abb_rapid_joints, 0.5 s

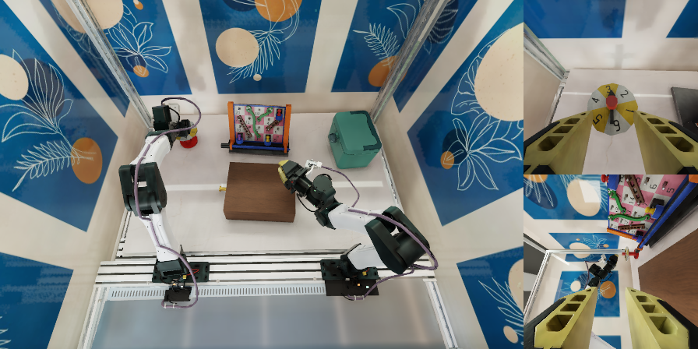R joints 33 80 23 56 -9 90, 321 -65 210, 74 67 -2, -1 -1 -100, 34. L joints 6 116 90 -11 4 3, 571 353 161, 79 3 -61, 4 -100 0, 51. Camera -146 7 973, 50 0 -87, -2 -100 -1
T_ROB_R: MoveAbsJ [33.2,80.3,23.4,56.3,-9.3,89.8], vmax, fine, tool0;
T_ROB_R: g_MoveTo 33.6;
T_ROB_L: MoveAbsJ [6.2,116.3,89.6,-10.5,3.5,3.4], vmax, fine, tool0;
T_ROB_L: g_MoveTo 50.7;

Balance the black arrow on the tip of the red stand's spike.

T_ROB_R: g_MoveTo 34.5;
T_ROB_L: MoveAbsJ [6.3,106.8,79.0,-11.8,4.1,3.5], vmax, fine, tool0;
T_ROB_L: g_MoveTo 52.1;
